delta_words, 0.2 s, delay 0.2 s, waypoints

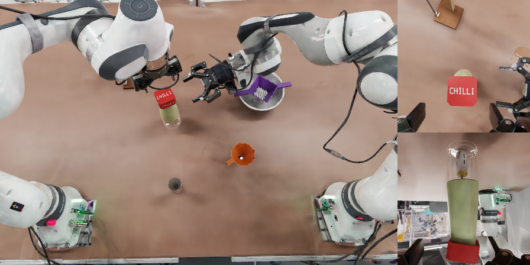R -45 862 465, -89 23 -39, 40 1 -92, 85. L -127 733 419, -4 99 10, 89 -1 46, 85. Camera 1055, -1 94 33, 100 1 0

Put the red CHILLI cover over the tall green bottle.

R right 6 up 8 near 8 tipnear 1 ccw 1 tipright 1 open 1 L right 5 up 4 near 5 tipnear 2 cw 1 tipright 1 close 1
